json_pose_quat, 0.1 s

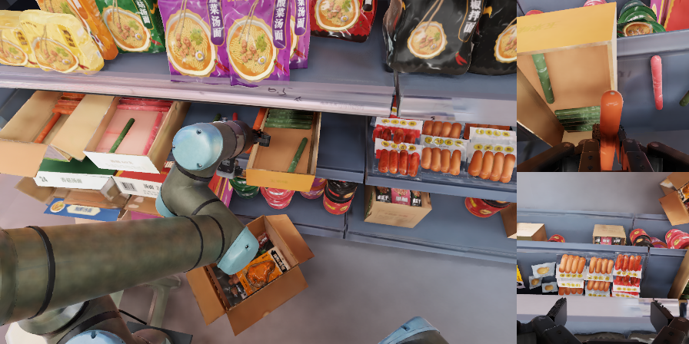R 379 -360 426, 49 1 -87, -3 100 0, 88. L 556 155 156, 70 -11 -70, 15 99 0, 18. Camera 80 2 745, 51 17 -84, 18 -98 -9
{"right": {"position": [0.379, -0.360, 0.426], "rotation": [0.253, -0.013, 0.967, 0.004], "gripper": 0.088}, "left": {"position": [0.556, 0.155, 0.156], "rotation": [0.386, 0.072, 0.919, -0.029], "gripper": 0.018}}

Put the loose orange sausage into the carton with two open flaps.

{"left": {"position": [0.556, 0.233, 0.157], "rotation": [0.387, 0.071, 0.919, -0.030], "gripper": 0.007}}
